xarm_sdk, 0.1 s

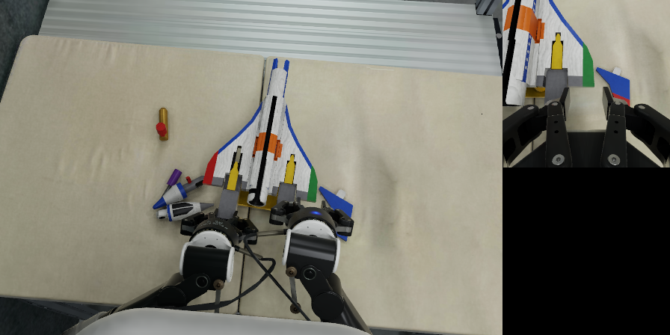R 384 -114 139, 61 -6 -79, -9 -100 0, 42. L 366 42 95, 60 -4 -80, 7 100 0, 34. Camera 98 -28 962, 39 3 -92, 8 -100 0
right.set_servo_cartesian([384.1, -113.7, 139.0, 179.9, -37.6, -5.2])
right.set_gripper_position(403)
left.set_servo_cartesian([365.9, 42.1, 95.0, -179.8, 36.8, 176.1])
left.set_gripper_position(321)

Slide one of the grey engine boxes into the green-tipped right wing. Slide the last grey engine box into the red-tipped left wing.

right.set_servo_cartesian([384.2, -113.7, 139.2, 180.0, -37.6, -5.2])
right.set_gripper_position(410)
left.set_servo_cartesian([370.6, 41.3, 94.9, -179.7, 36.8, 176.3])
left.set_gripper_position(0)
